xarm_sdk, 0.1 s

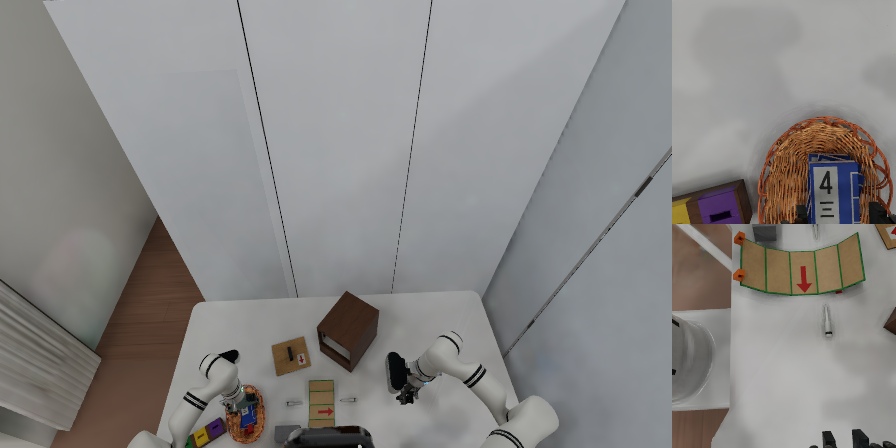R 291 -209 155, 1 24 -97, 100 0 1, 18. L 295 279 77, 0 0 -100, 30 -96 0, 55. Camera -48 -35 1271, 69 -1 -72, -4 -100 -3
right.set_servo_cartesian([291.0, -208.7, 154.7, 179.6, -13.8, 90.0])
right.set_gripper_position(261)
left.set_servo_cartesian([294.6, 279.4, 77.0, 180.0, 0.2, 17.3])
left.set_gripper_position(775)

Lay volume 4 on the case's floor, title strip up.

right.set_servo_cartesian([290.9, -208.8, 154.6, 179.6, -13.8, 90.0])
left.set_servo_cartesian([294.8, 278.3, 60.7, 180.0, 0.3, 17.4])
left.set_gripper_position(751)
